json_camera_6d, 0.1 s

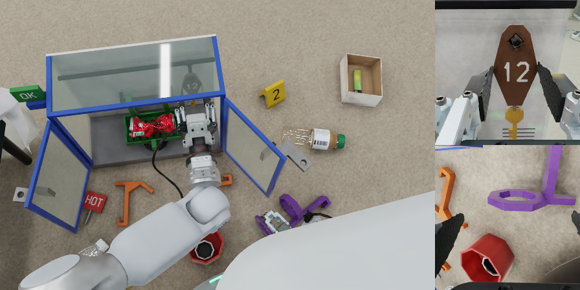R 134 211 1080, -29 -2 96, 55 81 18, 100. L -60 -133 1048, -13 -93 36, 99 -12 5, 46. Camera 1172, 0 -35 -94
{"right": {"position": [0.134, 0.211, 1.080], "rotation": [0.784, -0.580, 0.221, 0.550, 0.814, 0.184], "gripper": 0.100}, "left": {"position": [-0.060, -0.133, 1.048], "rotation": [0.000, -0.359, -0.933, 0.992, -0.121, 0.047], "gripper": 0.046}}

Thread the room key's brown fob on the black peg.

{"right": {"position": [0.134, 0.211, 1.080], "rotation": [0.784, -0.580, 0.221, 0.550, 0.815, 0.184], "gripper": 0.101}, "left": {"position": [-0.062, -0.140, 1.051], "rotation": [0.000, -0.359, -0.933, 0.991, -0.124, 0.048], "gripper": 0.000}}
